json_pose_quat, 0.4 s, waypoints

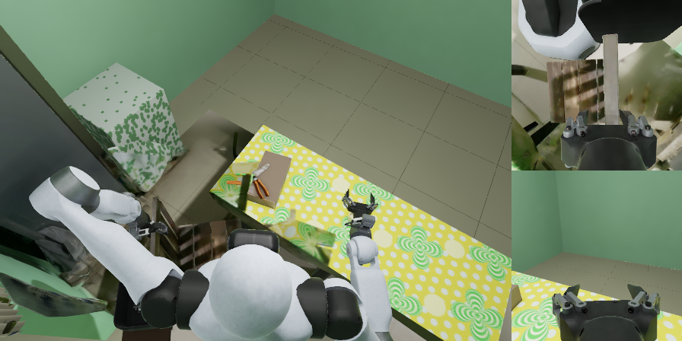R 493 -417 876, 94 -20 -28, -20 -98 3, 90. L 307 420 720, 2 -15 -99, -18 97 -15, 59. Camera -102 -11 1965, 52 3 -85, 5 -100 0
{"right": {"position": [0.493, -0.417, 0.876], "rotation": [0.070, 0.796, -0.071, 0.598], "gripper": 0.090}, "left": {"position": [0.307, 0.420, 0.720], "rotation": [0.006, -0.089, 0.993, -0.077], "gripper": 0.059}}

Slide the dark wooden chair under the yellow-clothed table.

{"right": {"position": [0.492, -0.417, 0.876]}, "left": {"position": [0.309, 0.378, 0.724], "rotation": [0.004, -0.098, 0.991, -0.086]}}
